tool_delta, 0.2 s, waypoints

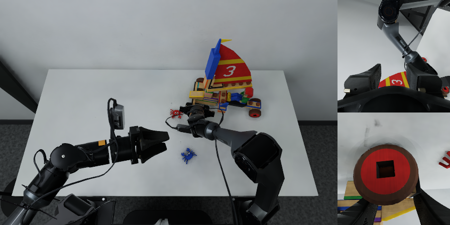R 134 841 425, 12 70 70, -98 -1 17, 47. L -11 513 160, 96 18 23, -12 96 -25, 44. Camera 884, 1 91 42, 100 -1 0

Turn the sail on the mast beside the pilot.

R501504499500501499486 L500500500500500500501
